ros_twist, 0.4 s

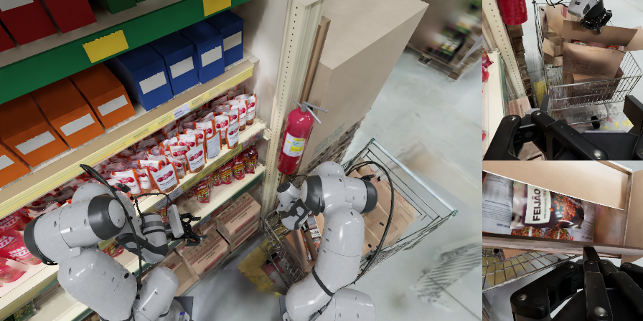R 403 -357 -229, -27 -42 -87, -89 -23 39, 0. L 354 148 -53, 32 -81 -49, -93 -36 0, 88. Camera -93 -9 1133, 57 -1 -82, -1 -100 1

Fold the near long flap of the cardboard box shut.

right_twist: {linear: {x: 0.009, y: -0.075, z: -0.050}, angular: {x: 0.24, y: -0.14, z: 0.05}}
right_gripper: {position: 0.000}
left_twist: {linear: {x: 0.000, y: 0.000, z: 0.000}, angular: {x: 0.00, y: 0.00, z: 0.00}}
left_gripper: {position: 0.088}
